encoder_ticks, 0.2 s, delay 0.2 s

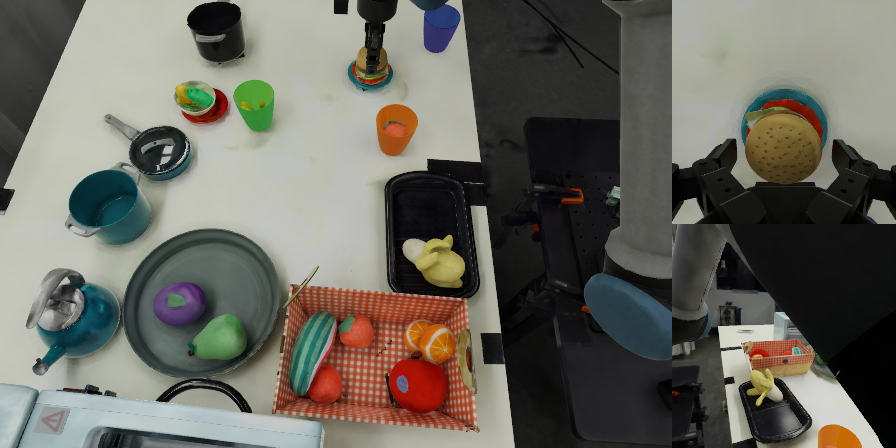R joints -237 -53 93 -131 -90 -57, 468 -480 60, 0 0 -100, 0 -100 0, 85. Camera 499 274 750, 2 -46 -89, -100 -7 1
-652,1449,3109,560,1022,1396,85

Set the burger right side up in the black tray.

-652,1456,3112,552,1022,1395,85
